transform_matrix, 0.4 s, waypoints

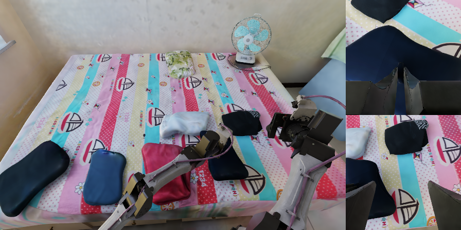R 340 -488 354, 89 -15 -43, -17 -99 -1, 83. L 395 -306 155, 54 -75 -38, -81 -58 1, 9. Camera -58 -37 894, 68 -4 -73, -7 -100 -1
right matrix: 0.417 -0.171 0.893 0.340 -0.086 -0.985 -0.149 -0.488 0.905 -0.015 -0.426 0.354; gripper: 0.083
left matrix: 0.228 -0.813 0.536 0.395 -0.309 -0.582 -0.752 -0.306 0.924 0.005 -0.384 0.155; gripper: 0.009

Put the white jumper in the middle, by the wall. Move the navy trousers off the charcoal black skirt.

right matrix: 0.415 -0.173 0.893 0.340 -0.085 -0.985 -0.151 -0.488 0.906 -0.013 -0.423 0.355; gripper: 0.084
left matrix: 0.243 -0.851 0.465 0.385 -0.389 -0.525 -0.757 -0.317 0.888 0.004 -0.459 0.093; gripper: 0.000
